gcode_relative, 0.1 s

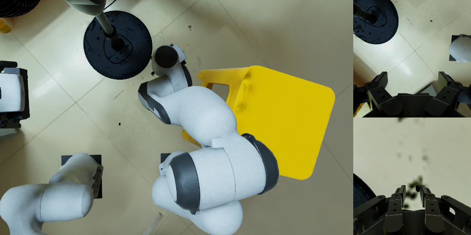R 441 -137 25, -1 0 -100, -79 -62 1, 26. L 322 217 451, -2 0 -100, -100 -1 2, 85. Camera 318 -89 1033, -8 -12 -99, 1 -99 12

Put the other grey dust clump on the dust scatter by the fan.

T1 G91 G1 X-5.3 Y4.1 Z10.6 A-0.1 B0.0 C0.4 S26.2
